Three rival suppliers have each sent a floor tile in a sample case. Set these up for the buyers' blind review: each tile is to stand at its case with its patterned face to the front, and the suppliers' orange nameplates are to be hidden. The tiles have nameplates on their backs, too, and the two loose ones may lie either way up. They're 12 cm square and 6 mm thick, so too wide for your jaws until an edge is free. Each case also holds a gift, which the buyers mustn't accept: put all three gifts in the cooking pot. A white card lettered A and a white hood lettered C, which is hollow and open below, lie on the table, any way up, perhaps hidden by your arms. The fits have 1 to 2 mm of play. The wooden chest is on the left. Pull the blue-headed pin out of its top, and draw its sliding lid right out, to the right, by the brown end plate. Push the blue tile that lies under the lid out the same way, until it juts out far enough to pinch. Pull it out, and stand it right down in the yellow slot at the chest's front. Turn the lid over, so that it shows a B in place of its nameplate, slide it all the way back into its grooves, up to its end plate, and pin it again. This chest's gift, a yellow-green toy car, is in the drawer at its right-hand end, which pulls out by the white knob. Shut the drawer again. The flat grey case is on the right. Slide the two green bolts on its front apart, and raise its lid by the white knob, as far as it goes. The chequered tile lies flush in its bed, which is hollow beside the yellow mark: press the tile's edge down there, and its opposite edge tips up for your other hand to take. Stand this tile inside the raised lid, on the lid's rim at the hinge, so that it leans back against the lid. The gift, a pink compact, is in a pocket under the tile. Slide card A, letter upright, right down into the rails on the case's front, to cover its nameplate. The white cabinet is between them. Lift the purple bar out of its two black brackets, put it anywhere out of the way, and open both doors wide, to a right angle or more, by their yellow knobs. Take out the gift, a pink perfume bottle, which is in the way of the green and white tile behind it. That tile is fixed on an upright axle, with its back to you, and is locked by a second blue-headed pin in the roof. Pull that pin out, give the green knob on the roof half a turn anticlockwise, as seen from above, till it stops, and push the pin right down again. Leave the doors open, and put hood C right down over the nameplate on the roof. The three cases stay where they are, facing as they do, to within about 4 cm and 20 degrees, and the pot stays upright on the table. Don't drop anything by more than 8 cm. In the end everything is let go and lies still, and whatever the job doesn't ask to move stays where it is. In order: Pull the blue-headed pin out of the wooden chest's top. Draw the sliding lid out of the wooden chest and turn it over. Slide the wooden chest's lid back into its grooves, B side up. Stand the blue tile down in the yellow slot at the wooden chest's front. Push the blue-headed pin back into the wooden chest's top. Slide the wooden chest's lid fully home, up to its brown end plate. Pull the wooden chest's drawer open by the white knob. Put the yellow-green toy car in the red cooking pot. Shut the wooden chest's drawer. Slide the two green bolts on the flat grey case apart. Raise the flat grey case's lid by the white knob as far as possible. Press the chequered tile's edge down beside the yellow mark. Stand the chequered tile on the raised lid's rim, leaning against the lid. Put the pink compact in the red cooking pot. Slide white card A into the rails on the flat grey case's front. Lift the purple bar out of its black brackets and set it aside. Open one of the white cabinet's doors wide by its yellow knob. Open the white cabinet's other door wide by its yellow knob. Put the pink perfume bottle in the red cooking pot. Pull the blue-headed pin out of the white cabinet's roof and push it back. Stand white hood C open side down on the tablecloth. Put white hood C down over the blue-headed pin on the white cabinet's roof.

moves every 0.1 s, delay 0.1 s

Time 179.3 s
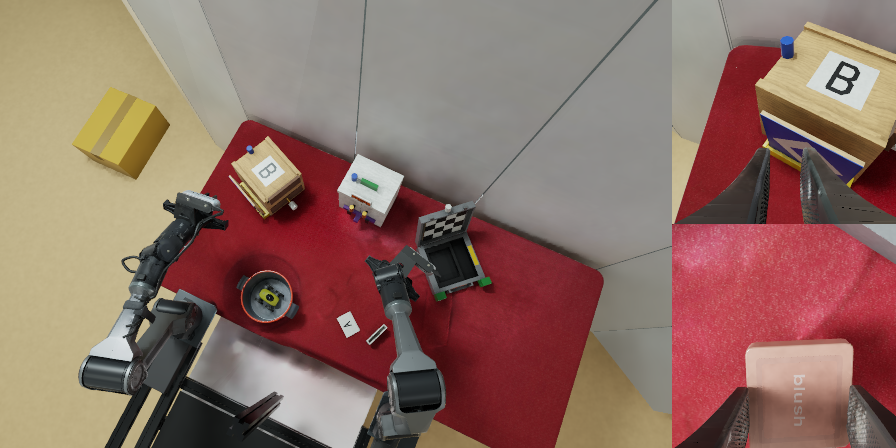C574 R533801295514597519577501436046 L416766343527556578594501467014

R464494511502489499490 L502505496
R457494512501488499490 L502505496
R466494510501491499490 L502505496
R466494507501492499490 L502505496
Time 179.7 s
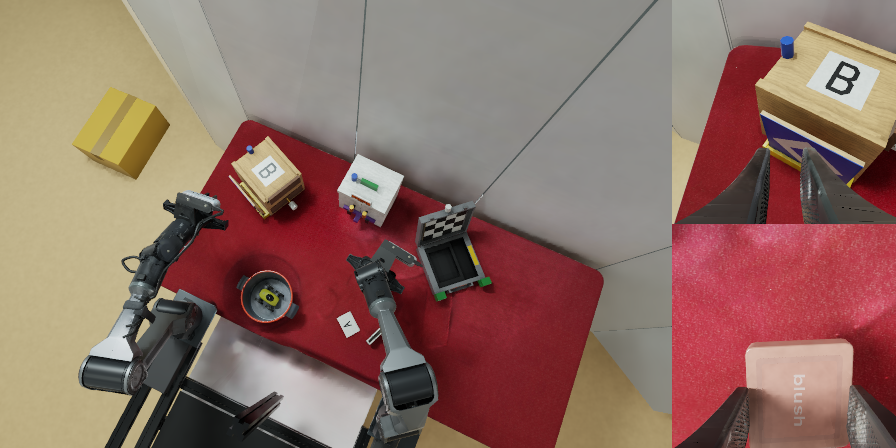C574 R521800299513597522585501447046 L416766343527556578594501467014

R463494505501491499490 L502505497
R456494505501489499490 L502505497
R465494505501491500490 L502505496
R465494503502492500490 L502505496
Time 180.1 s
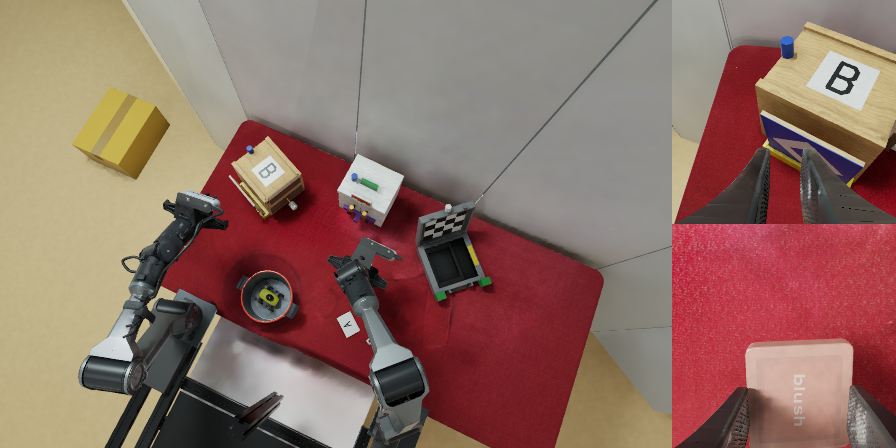C574 R510800300511596525590501456046 L416766343527556578594501467014

R462494501502491499490 L502505497
R455494499502489499490 L502505497
R465494500501492499490 L502505496
R465494498501492500490 L502505496
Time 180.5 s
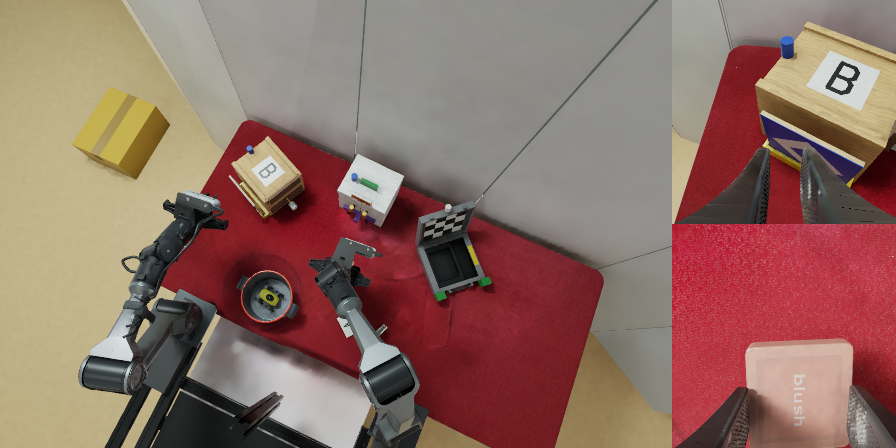C574 R498799300509596527594501466046 L416766343527556578594501467014

R462494496501492500490 L502505496
R456494494502490500490 L502505497
R465494495501492500490 L502505497
R466494493501492499490 L502505496
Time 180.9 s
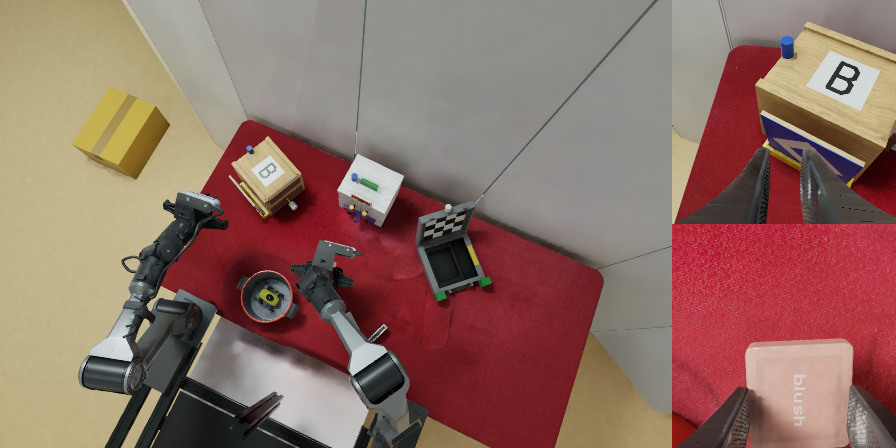C574 R486799299506596529597501476046 L416766343527556578594501467014

R463494491501491499490 L502505496
R457494489502490499490 L502505497
R466494491502492500490 L502505497
R467494489502493500490 L502505496
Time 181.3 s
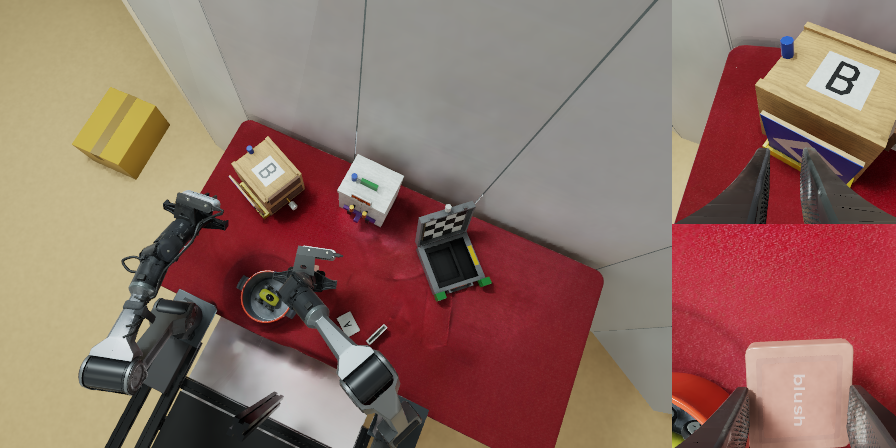C574 R475799296504595530599500486046 L416766343527556578594501467014

R464494487502492500490 L502505496
R458493484502490500490 L502505497
R467494487501492500490 L502505496
R470494487501493500490 L502505496
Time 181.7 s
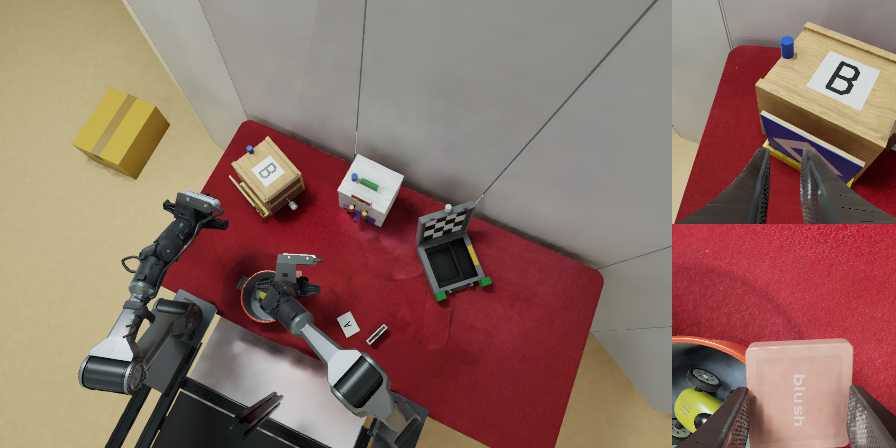C574 R463799291501595532600500495046 L416766343527556578594501467014

R473494487501494500490 L502505497
R474494487501494500490 L502505497
R476494488501495500490 L502505496
R481495490501496500490 L502505496
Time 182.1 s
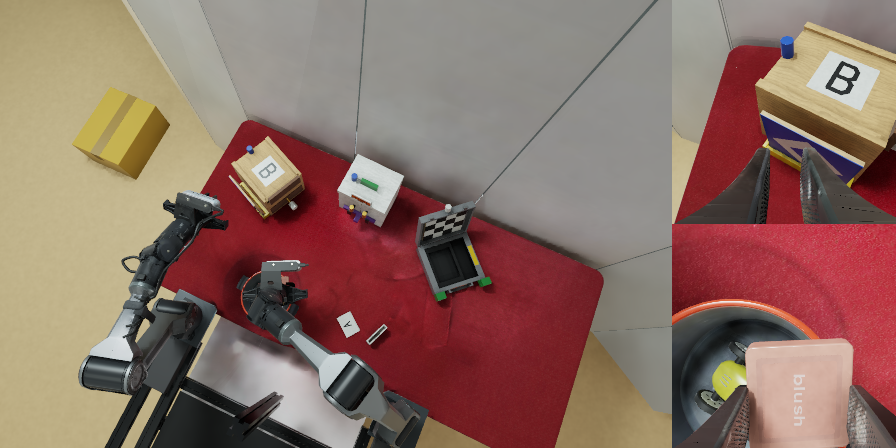C574 R455799287499594533600500502046 L416766343527556578594501467014

R485495492501497500490 L502505497
R488495494501497500504 L502505497
R489494495501498500490 L502505496
R489494494501498500493 L502505496
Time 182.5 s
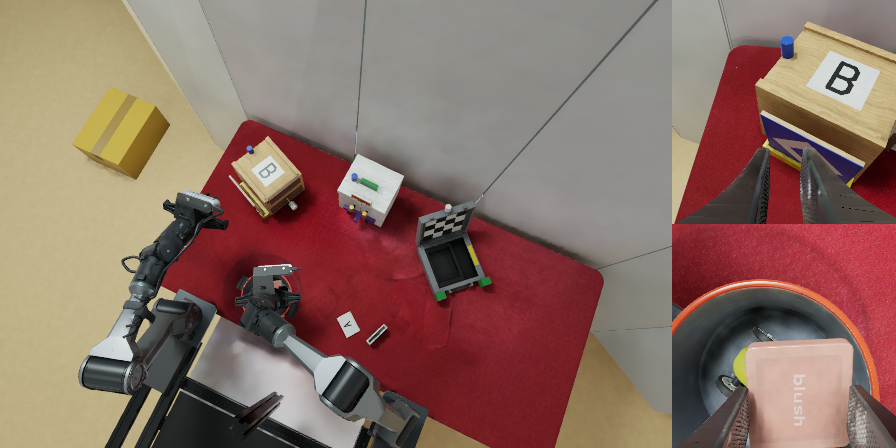C574 R451799285498594533600500506046 L416766343527556578594501467014

R489494494501498500493 L502505496
R489494494501498500493 L502505496
R490494495 L502505497
R493494497 L502505497
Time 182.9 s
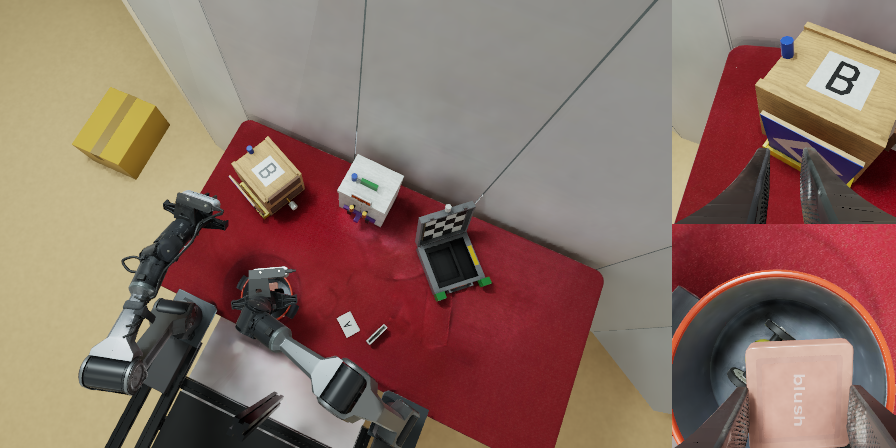C574 R449799283498594534600499508046 L416766343527556578594501467014

R495495498 L502505497
R496495499 L502505497
R496495499 L502505497
R496494499 L502505497
R496494499 L502505497
R496494499 L502504497
R496494498 L502505497
R496494498 L502505497
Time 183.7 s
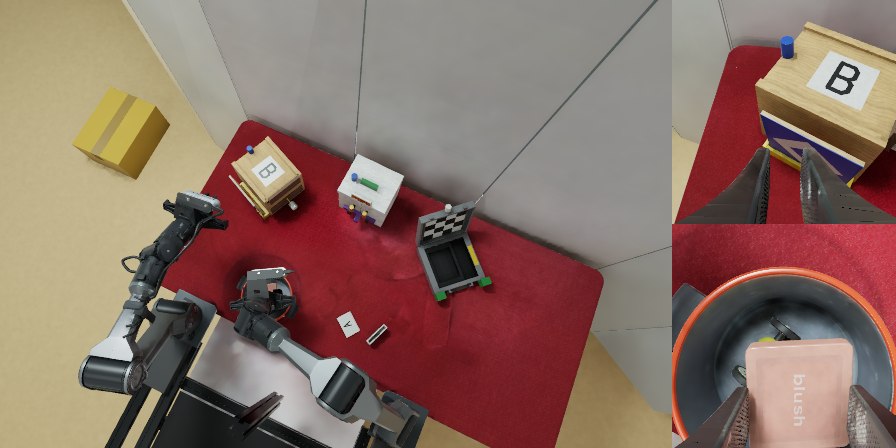C574 R448799283498594534600499508046 L416766343527556578594501467014

R497495499 L502504497
R498496499 L502504497
R498496499 L502505497
R498496500 L502504497
R498496500 L502504497
R498496500 L502504497
R498496499 L502504497
R498496499 L502504497
R498497499 L501504497
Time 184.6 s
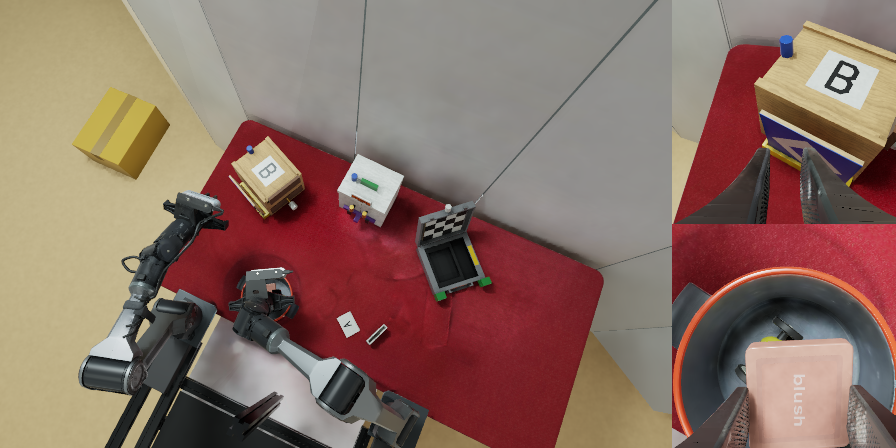C574 R448798283498594534600499508046 L416766342527557578594500466014

R498497500 L501503498
R499497500 L500502499
R499498500
hold
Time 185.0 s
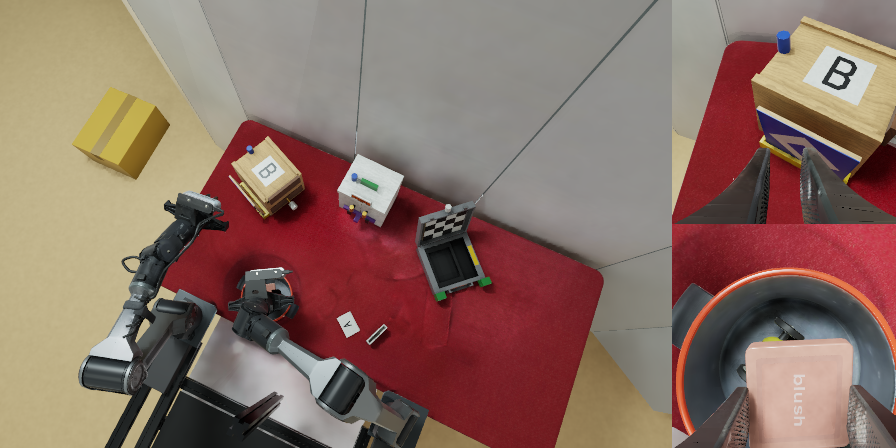C574 R448798283498594534600499508046 L416767342528557577594500466014

hold
hold
hold
hold
hold
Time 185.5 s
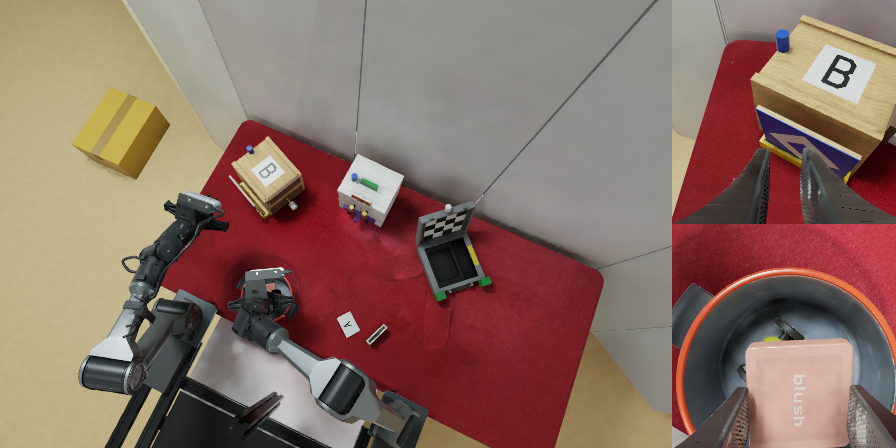C574 R448798283498594534600499508046 L416767342528558577594500465014

R499505500500499501490
R498511501
R498523501
R497533503
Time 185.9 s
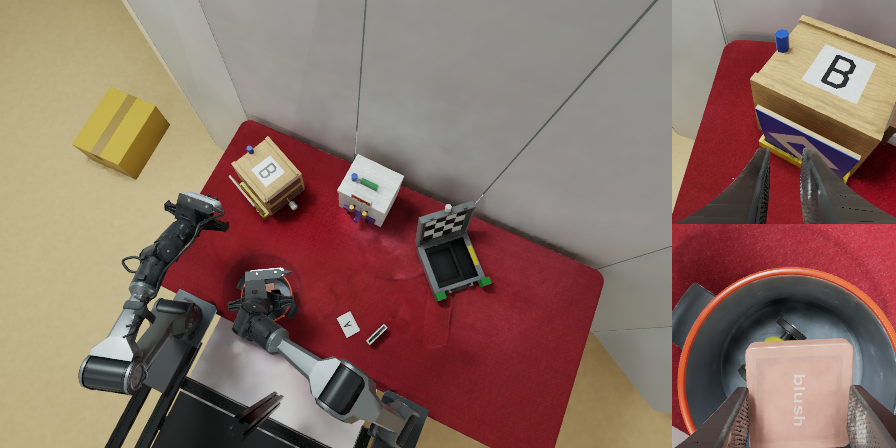C574 R447799283497594534600500508046 L416767342528558577594500465014

R498534502
R499529502
R500520502
R501514501
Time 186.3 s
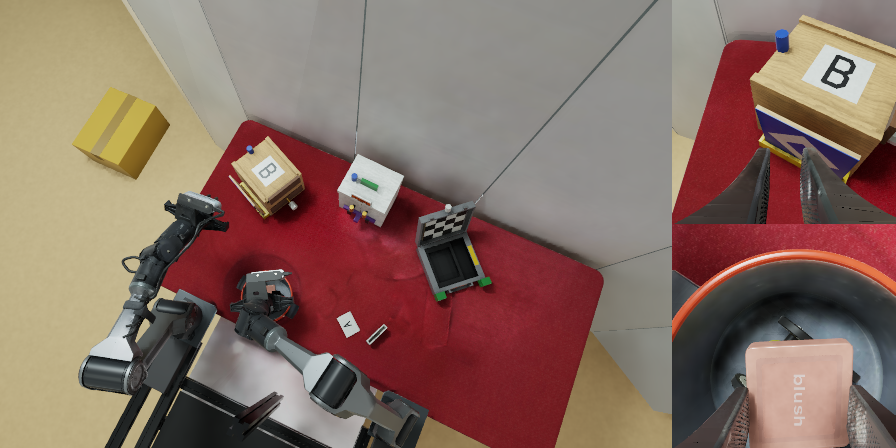C574 R446808283498594534600499509046 L416767342528558577594500465014

R502509501
R502506501
R502505501500500500519
R502504500500500500519
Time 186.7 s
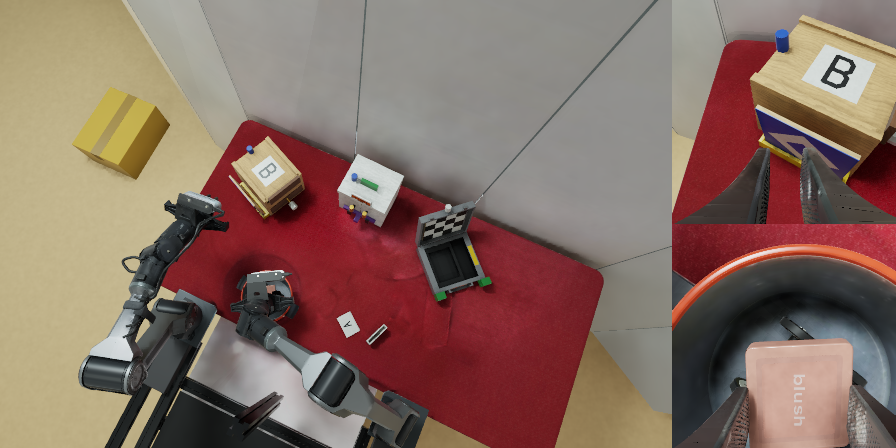C574 R446810283497594534600500509049 L416767342528558577594500465014

R502504500500500500512
R503505500
R503505500
R502504500
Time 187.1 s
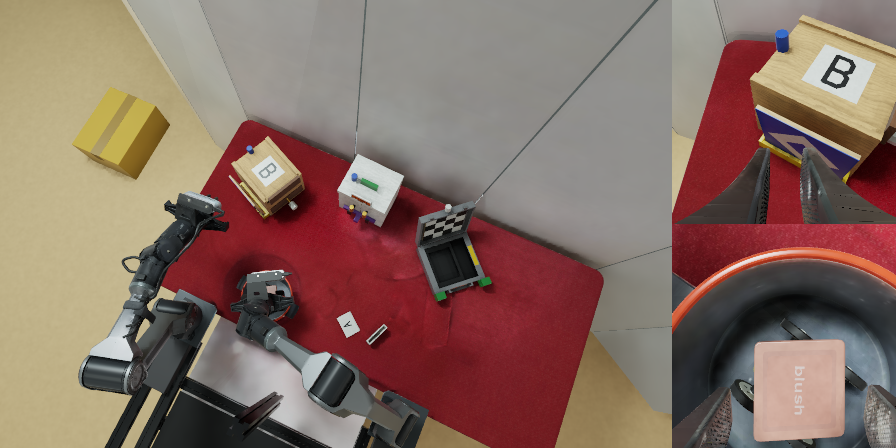C574 R446810284497594535600500509064 L416767342528558577594500465014

R502504499
R502504500
R502497500
R503491500
R504480499499499499517
R505469499499498498517
R509470497498493496507
R513477495498488494500
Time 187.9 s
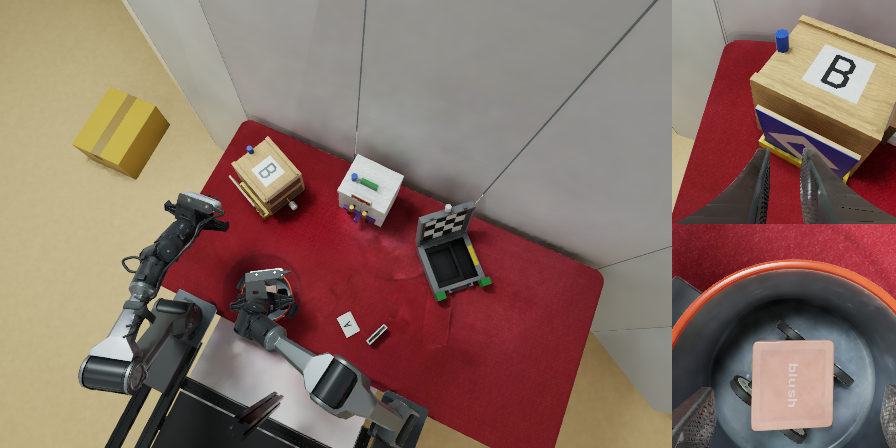C574 R447804284499594535599497512080 L416767342528558577594500465014

R516488494497485492500
R516495493496485492500
R517500494496488493500
R513501495497493495500
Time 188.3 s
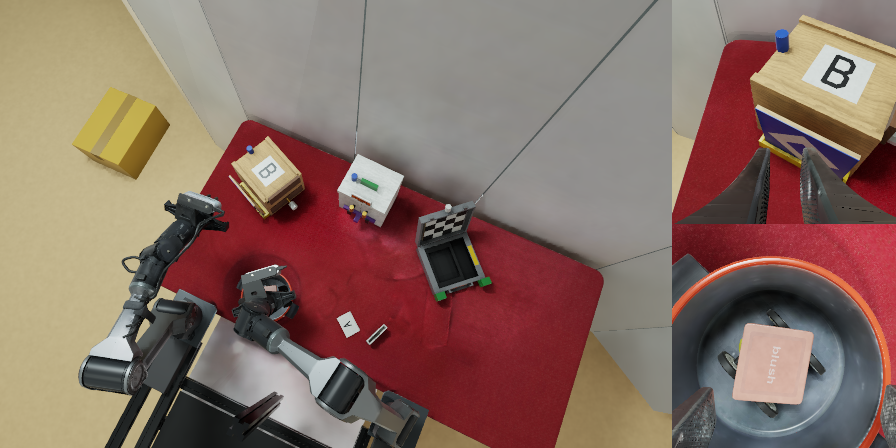C574 R450800282501594533595489528080 L416767342528558577594500465014

R512501496497494496500
R512501495497493496500
R513500495497492496500
R513500495497492496500
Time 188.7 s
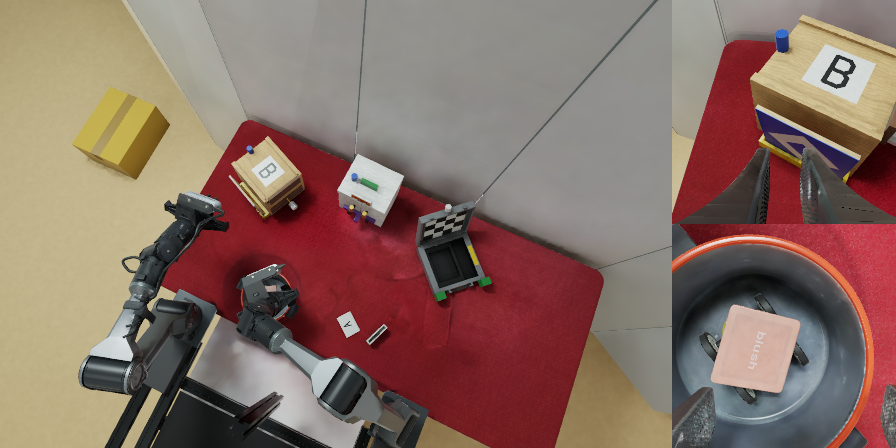C574 R453800281503595532592485537080 L416767342528558577594500465014

R511500496497493496500
R509500497497496498500
R507500497
R505500497
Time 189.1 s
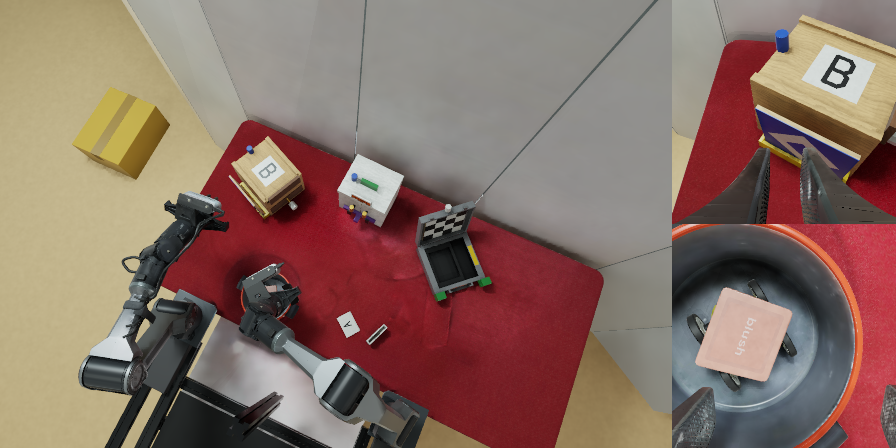C574 R455800281505595531588482544080 L416767342528558577594500465014

R504500497
R504500497
R504500498
R504500498
R504500498
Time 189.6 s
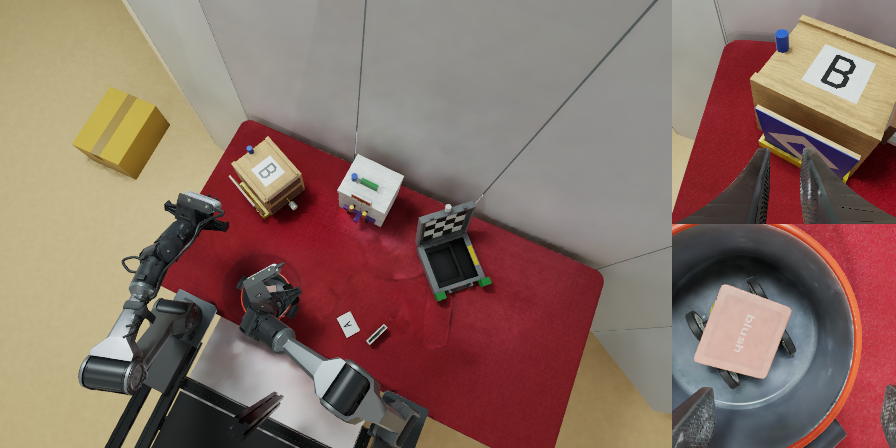C574 R455800281504595530588482544080 L416767342528558577594500465014

R503500498
R503500499
R503500499
R503500499
R503500499
R503500499
R502500499
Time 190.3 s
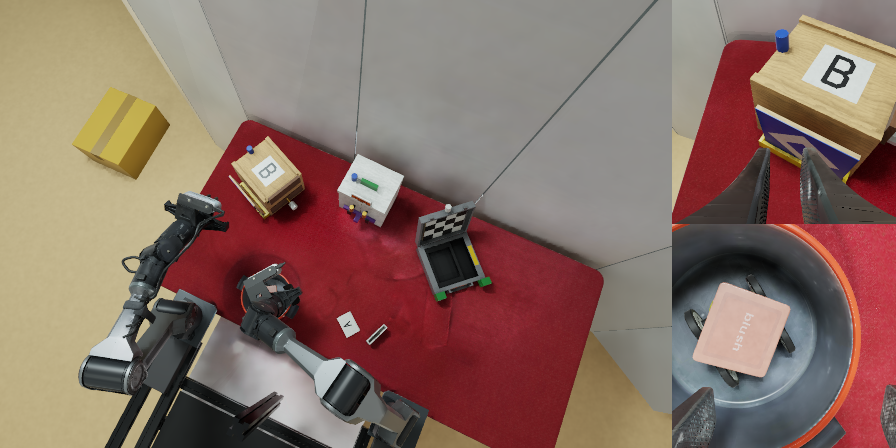C574 R455800281504595530588482544080 L416767342528558577594500465014

hold
hold
hold
R507500497499493497500
R514501495497487493500
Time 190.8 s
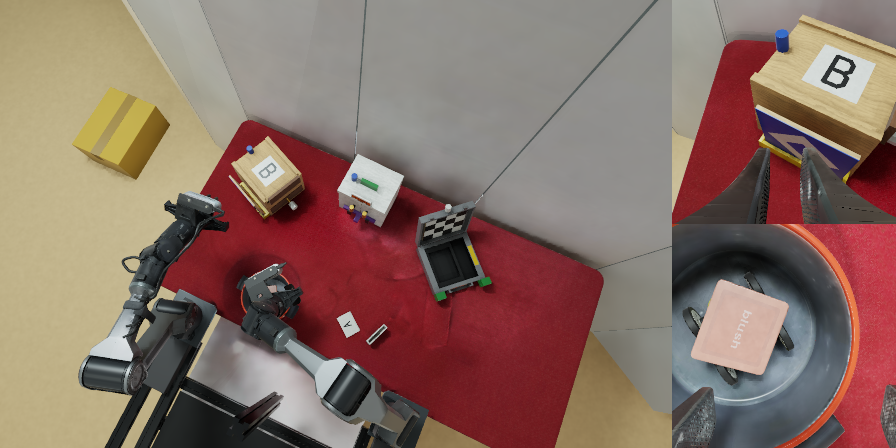C574 R456800280505596529588482545080 L416767342528558577594500465014

R518501493496482490500
R519501493496480490500
R520502492495479490500
R520502492495479490500
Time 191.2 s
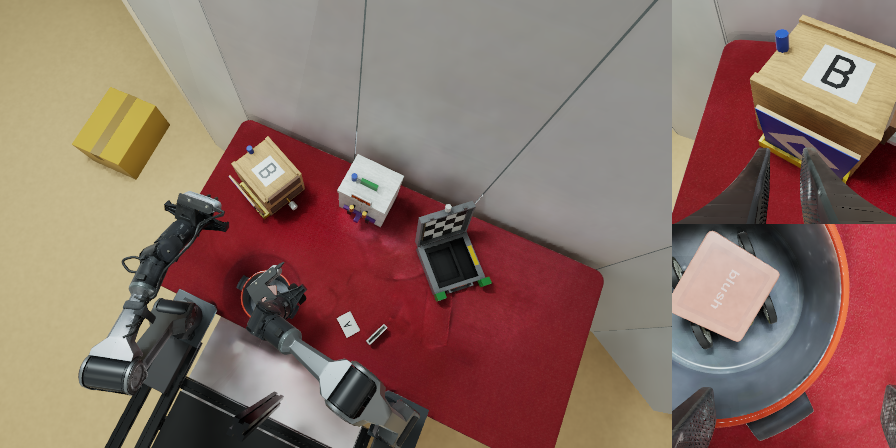C574 R462800278508596526575477562080 L416767342528558577594500465014

R520501491494479490500
R519501490494479490500
R519501490493479491500
R519502490493479491500
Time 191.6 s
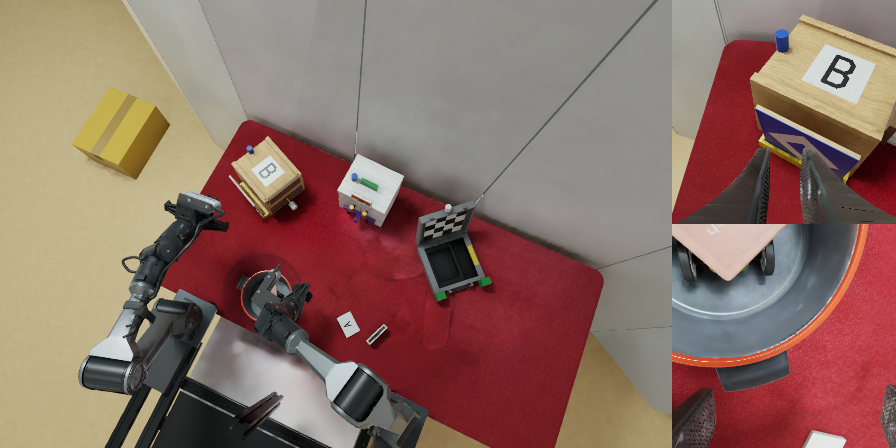C574 R468800276513597523555474579080 L416767342528558577594500465014

R520502490493479491500
R520502490493479491500
R520502489493479491500
R520503489493479492500
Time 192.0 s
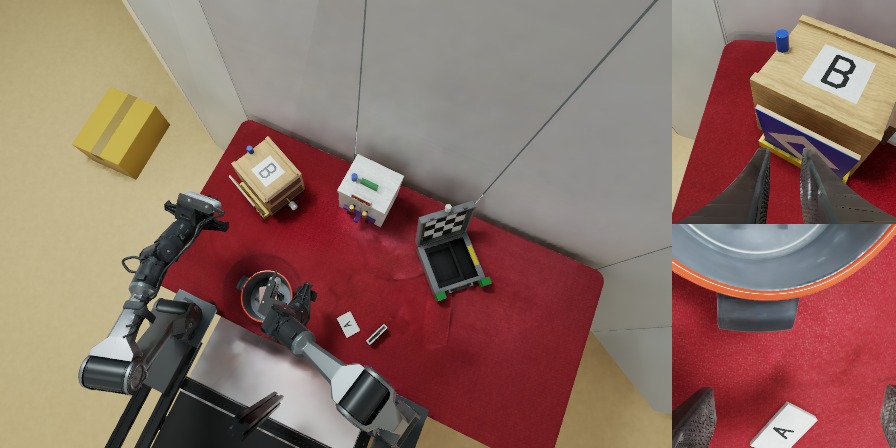C574 R474801272517597519532477592080 L416767342528558577594500465014

R521507489493479491500
R521511490494479491500
R522514491495479490500
R522516493497479490500
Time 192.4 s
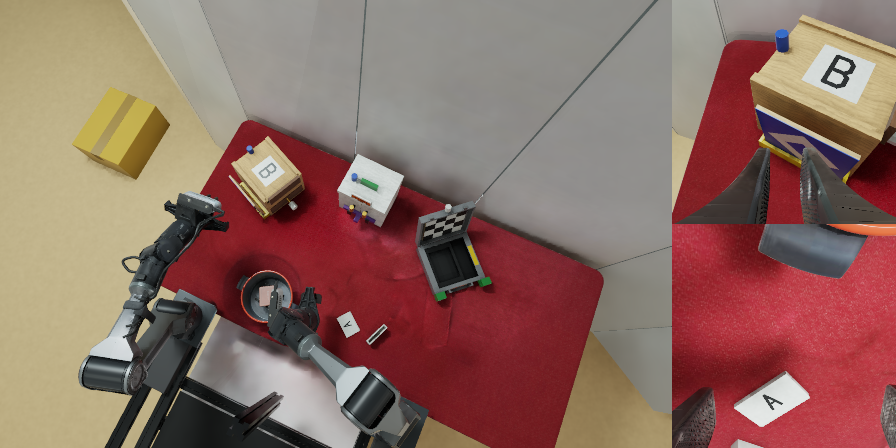C574 R482803268523596514508484598080 L416767342528558577594500465014

R522516495497478490500
R521516495497477491500
R519514494497478492500
R518513494497480493500
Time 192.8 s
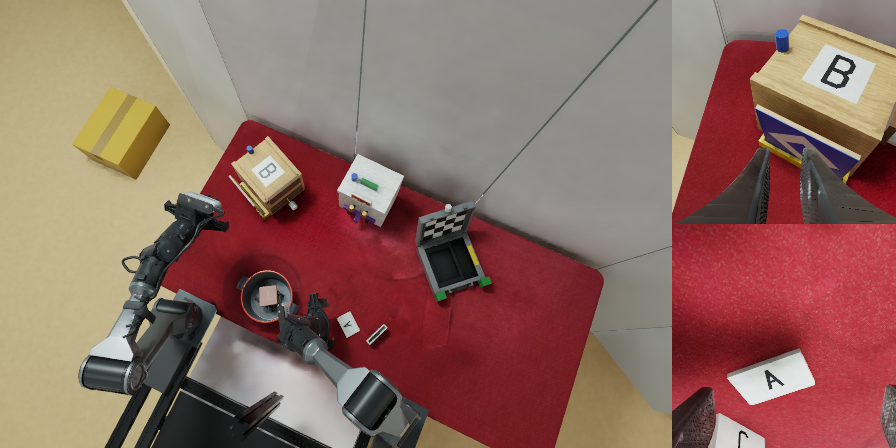C574 R490808265530594515483489598080 L416767342528558577594500465014

R513510496498484494500
R510508498498486495500
R508506498498488496500
R507505498499489497500
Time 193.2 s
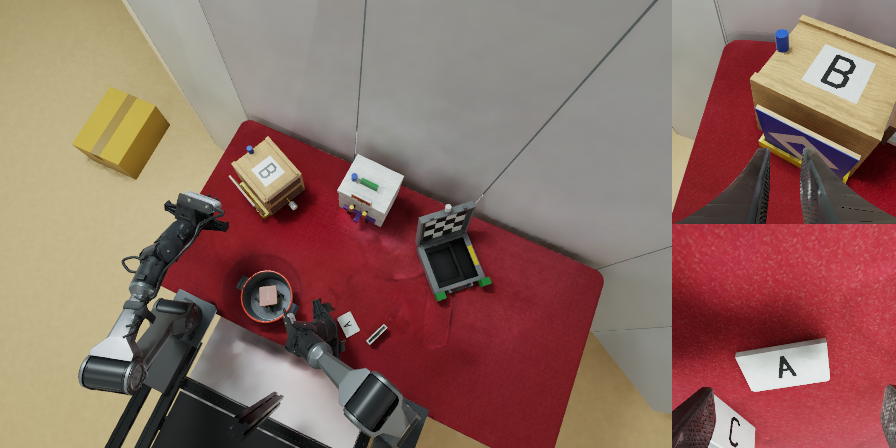C574 R495812262533593516467495594080 L416767342528558577594500465014

R506505498499491497500
R505504499499492498500
R505504499499492498500
R505505499499491497500
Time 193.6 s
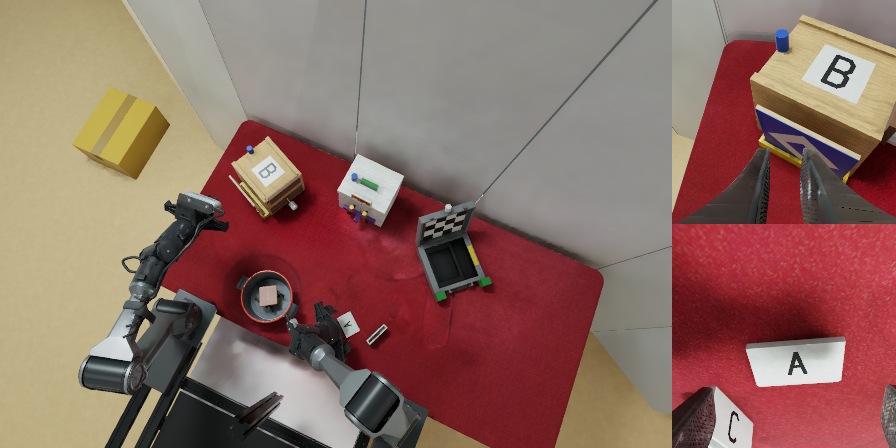C574 R497813261535592517459499591080 L416767342528558577594500465014

R504504499499493498500
R501502501500495499500
R500501501500497499500
R499501502
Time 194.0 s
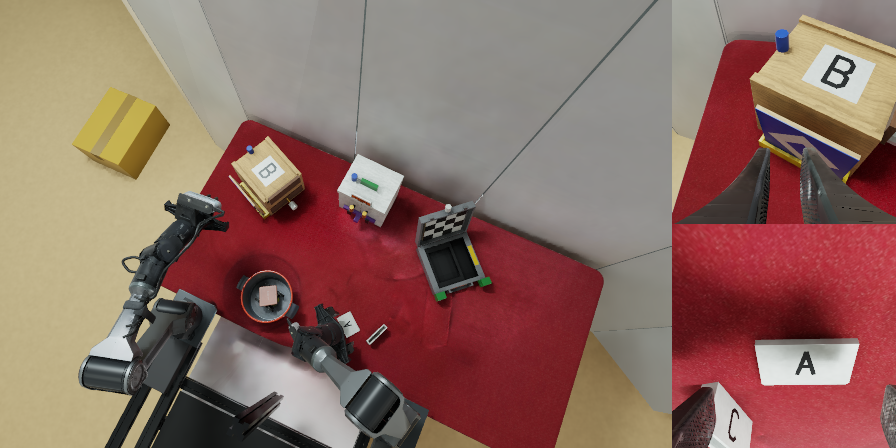C574 R499814261535592517455501589080 L416767342528558577594500465014

R499501502
R499501502
R499501502
R499501502
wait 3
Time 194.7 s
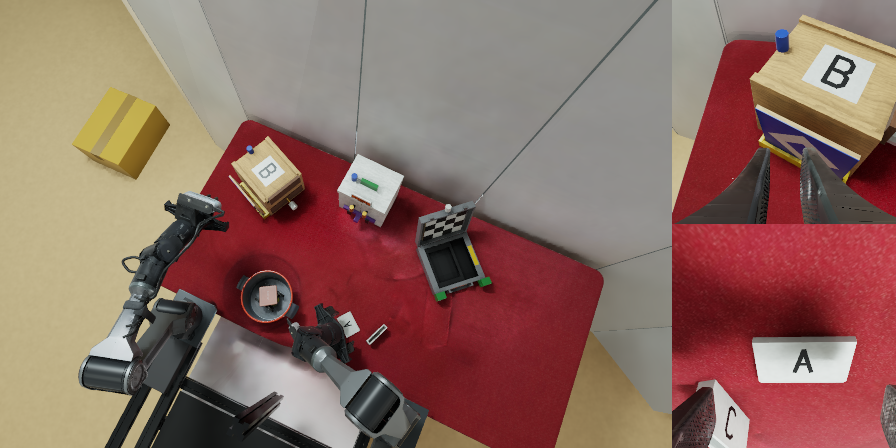C574 R499814261536592518454500589080 L416767342528558577594500465014

hold
hold
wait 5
R500507502
R501514504501501501500
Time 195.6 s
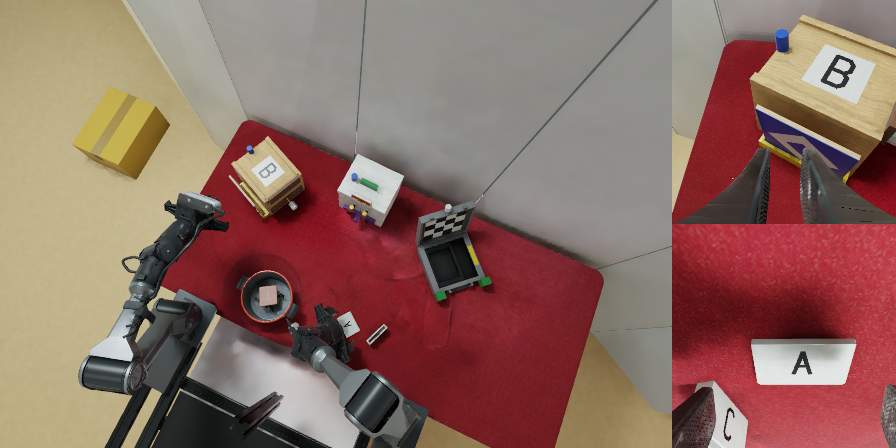C574 R499814261536592518453501588080 L416767342528558577594500465014

R503521505
R505525505501503501500
R508520503501503500500
R508514502501503500500
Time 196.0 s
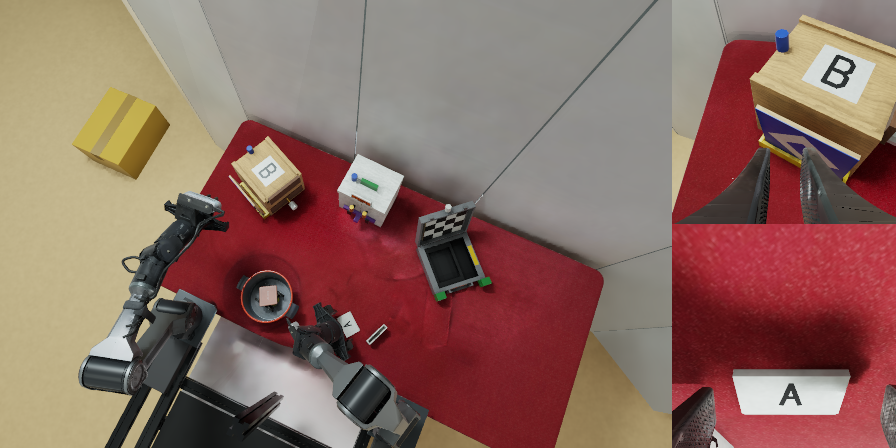C574 R498820263534592520452499588080 L416767342528558577594500465014

R507507501
R506503500
R505501499499503499468
R505501498499503499468
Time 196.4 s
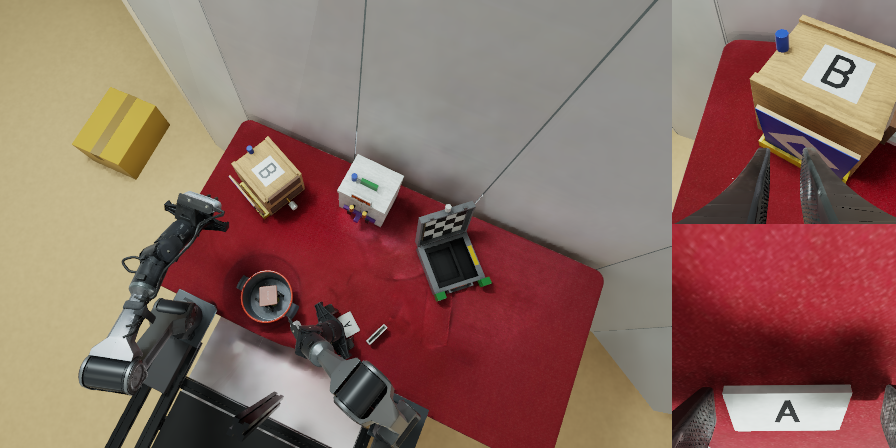C574 R499823263534592520452499588073 L416767342528558577594500465014

R505501498500502499483
R505501498500503500488
R505501498499503500488
R505501498499502500488
R505501498
R505501498
R504497498 L508504499499502499512
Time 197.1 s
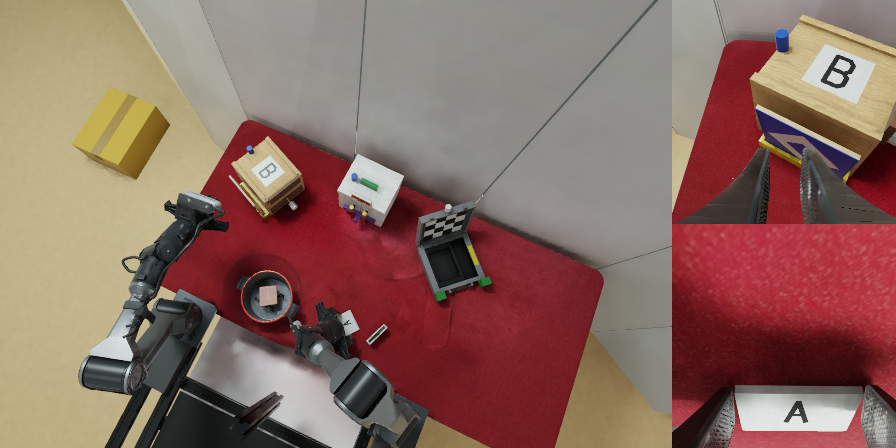C574 R499823263534592520452499588061 L416767342528558577594500465014

R505493498 L516507499499504499512
R504486497501504501490 L528512498498506498506
R503480496502506503490 L535515498498506497500
R503478495502506503490 L535516498498505497500
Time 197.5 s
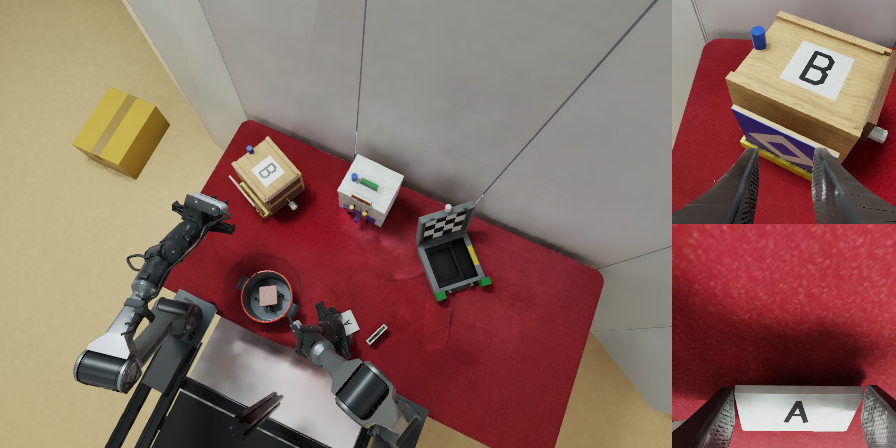C574 R499821264534592520453498588061 L422769341534558574592498460025

R503479492503508506490 L535516498499505498500
R504479490503509507490 L537517499499506499500
R503479489504510509490 L538517498499506499500
R502485492503509507490 L528511500499504499500
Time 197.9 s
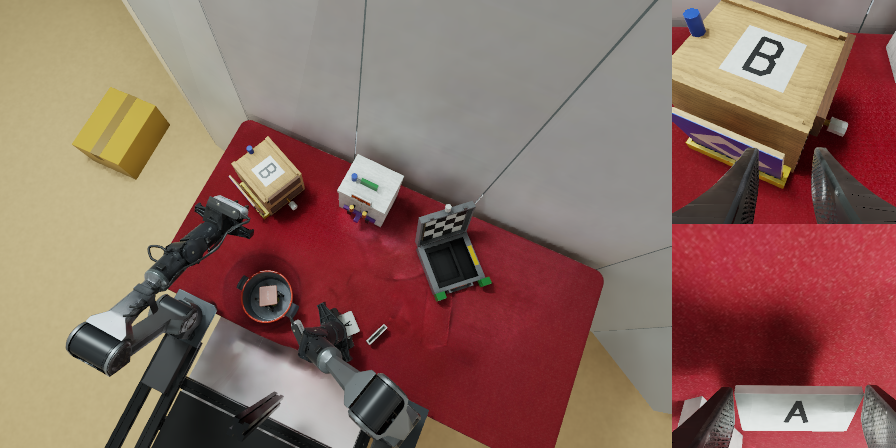C574 R499815262529593522458492590061 L435776339540561568588494453025

R502486491503509508490 L528510500500503499500
R502485490504510510490 L533511500500502499500
R502483489505512512490 L540512500500503499500
R500487492504510510490 L529507502
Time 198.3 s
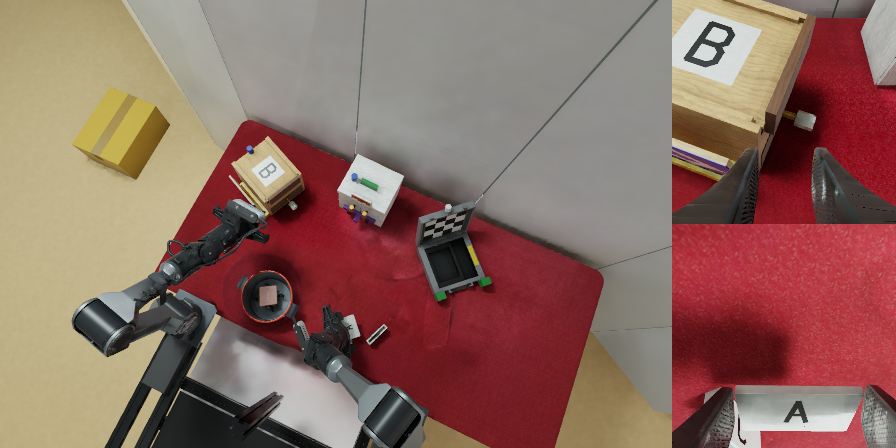C574 R500810260523594524466485593061 L445782337544563564585493449025

R500488492504510510490 L530507501502501500500
R500487491504510511490 L534509501503501500500
R500486490504511512490 L538511500503502500500
R499489492503509510490 L529507501503501500500
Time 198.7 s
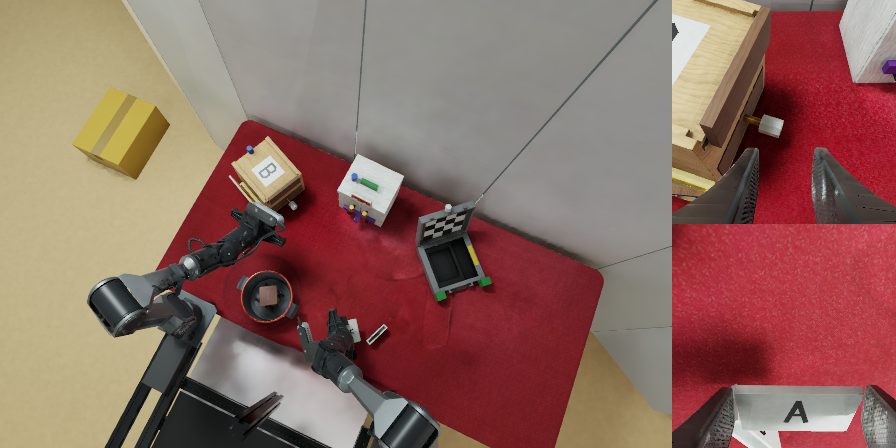C574 R500806257516595526476478594061 L456787337545564563584494446025

R499491493503508509490 L526505501503500499500
R499492494502508509490 L524504502503500499500
R499492494502507508490 L523504502503499499500
R499493495502507508490 L520502502503499499500
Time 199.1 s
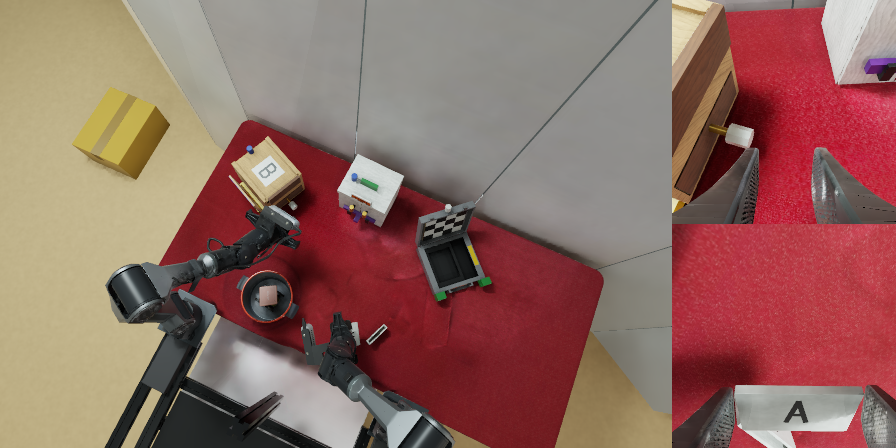C574 R501803255510595528484473595061 L464790336545563563583496444025

R500494496502506507490 L516501502503499499500
R500495496501505506490 L513500502503499499500
R499495497501505505490 L512500501
R499496497501505505490 L512499501
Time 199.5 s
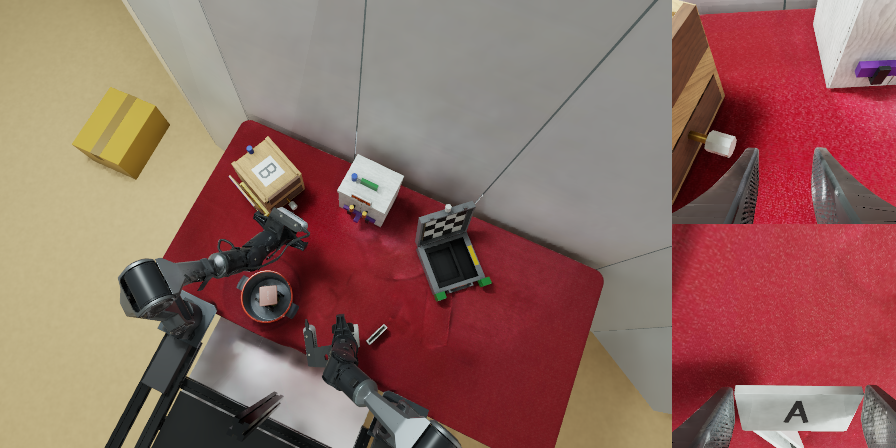C574 R501802254506595530489471595061 L468792336545563564583497445025

R500496497501505505490 L512499502
R499496497501505505490 L512499502
R499496497501504504490 L509498502
R499497498501503504490 L506497502
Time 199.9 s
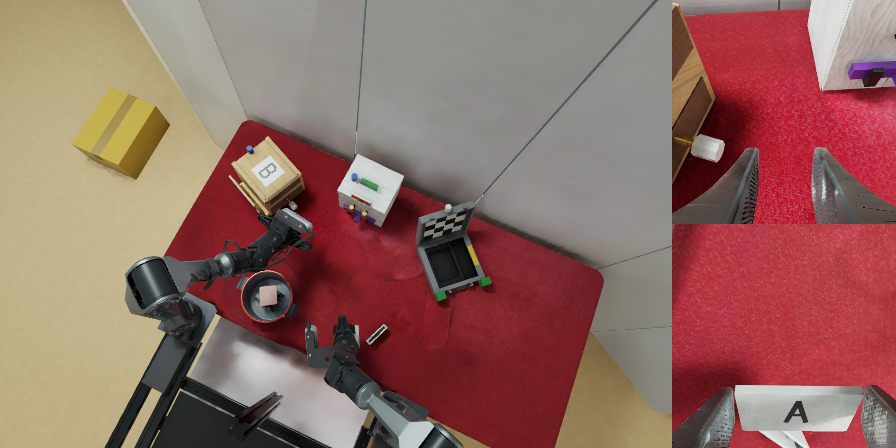C574 R501801254505595530492470595061 L471793336545562564583497445025

R499498498500503503490 L504497502
R499498499500502503490 L504496502
R499498499500502503490 L504496502
R499498499500502502490 L504496502
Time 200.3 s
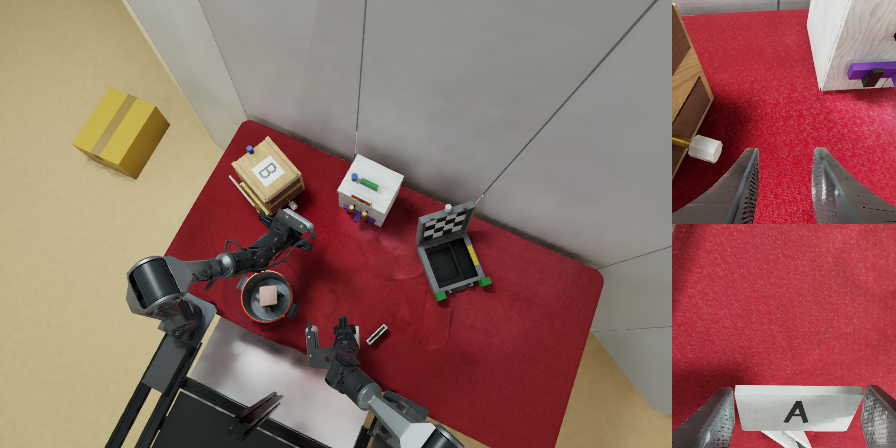C574 R501801254504595530493470595061 L471793336545562564583497445025

R499498499500502502490 L504496502
R499498499500502502490 L504496502
R499498499 L504496502
R499498499500502502490 L503497501
R499498499 L502498501
R499498499
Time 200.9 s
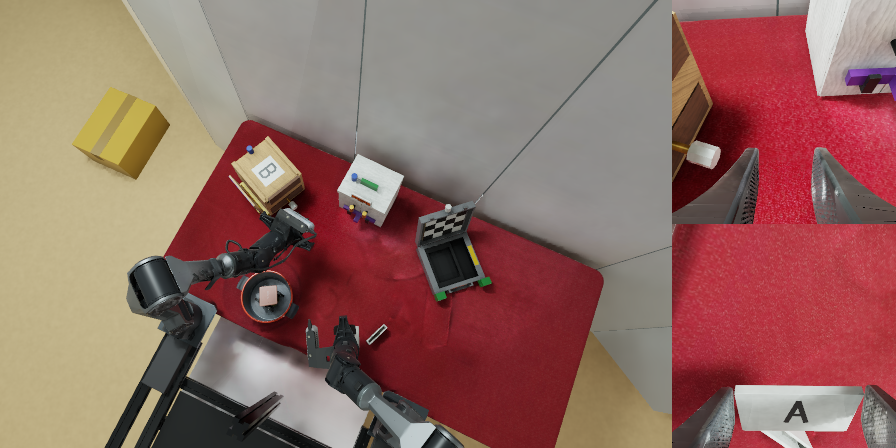C574 R501801253504595530494470595061 L472793336545561565583497445025

R499498500
hold
hold
R501496504503504504490 L514506499502500500500
R501494508505507507490 L528512497504500500500
